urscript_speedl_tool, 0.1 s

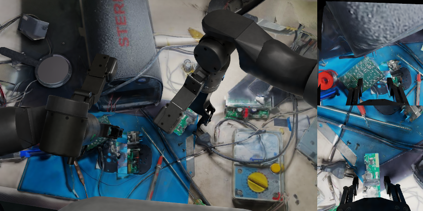R 76 796 287, -12 98 -14, -78 0 63, 51. L -117 723 230, 8 95 30, 97 0 -24, 50. Camera 814, 0 93 36, 100 0 0

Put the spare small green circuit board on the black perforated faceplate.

speedl(in_tool([0.005, 0.003, -0.001, 0.00, 0.00, 0.00]), a=5) # right
rq_move(76) # right
speedl(in_tool([0.000, 0.000, 0.000, 0.00, 0.00, 0.00]), a=5) # left
rq_move(81) # left
